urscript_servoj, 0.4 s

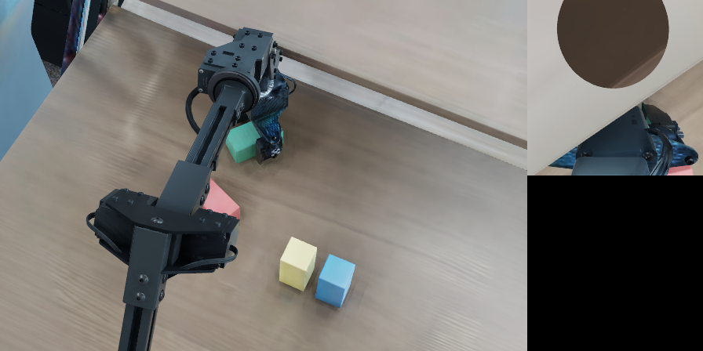R joints 11 48 -28 -1 71 48, 442 88 26, -1 -1 -100, -60 -80 1, 53. Camera 10 -139 851, 41 21 -89, 45 -90 0
servoj([0.1974, 0.8297, -0.4888, -0.0143, 1.2388, 0.8414])
rq_move(3)

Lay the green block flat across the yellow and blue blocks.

servoj([0.1956, 0.8336, -0.4818, -0.0101, 1.2267, 0.8364])
rq_move(255)
